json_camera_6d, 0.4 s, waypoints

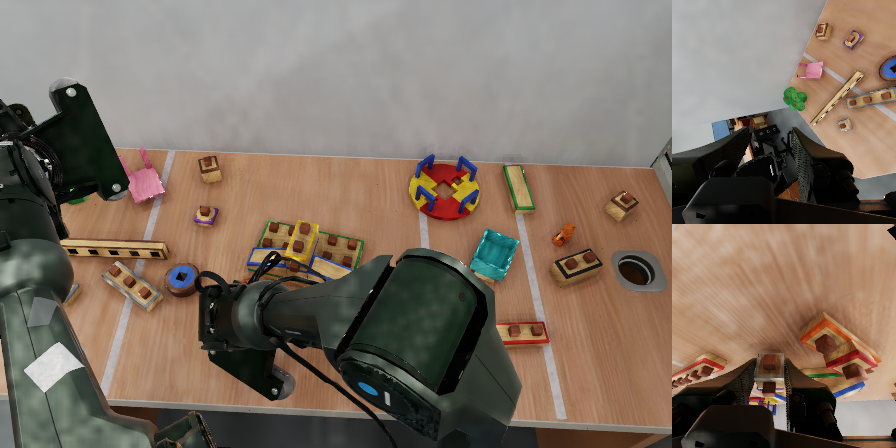R -44 131 748, 32 17 93, -84 -40 36, 31. L -335 -77 582, -40 -25 88, 28 89 37, 53. Camera 712, 0 -58 -81
{"right": {"position": [-0.044, 0.131, 0.748], "rotation": [-0.440, 0.898, -0.018, -0.841, -0.405, 0.360], "gripper": 0.031}, "left": {"position": [-0.335, -0.077, 0.582], "rotation": [0.874, -0.395, 0.284, 0.279, 0.885, 0.372], "gripper": 0.053}}

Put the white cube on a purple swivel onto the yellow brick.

{"right": {"position": [-0.058, 0.128, 0.755], "rotation": [-0.455, 0.890, -0.008, -0.848, -0.431, 0.308], "gripper": 0.000}, "left": {"position": [-0.335, -0.077, 0.582], "rotation": [0.875, -0.391, 0.285, 0.275, 0.887, 0.371], "gripper": 0.053}}
